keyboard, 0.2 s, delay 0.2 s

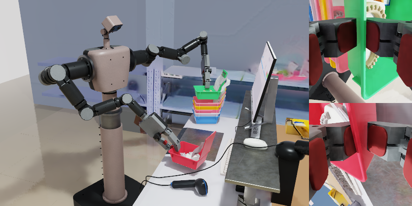R 134 828 1474, 69 71 -13, -52 61 60, 9. L 400 659 2121, 0 76 -65, -2 -65 -76, 10. Base. Head 16 48. Camera 900, 0 34 94, 100 0 0

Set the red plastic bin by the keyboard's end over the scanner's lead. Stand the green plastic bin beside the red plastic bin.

R> a1 f1 s2 x1 L> x1
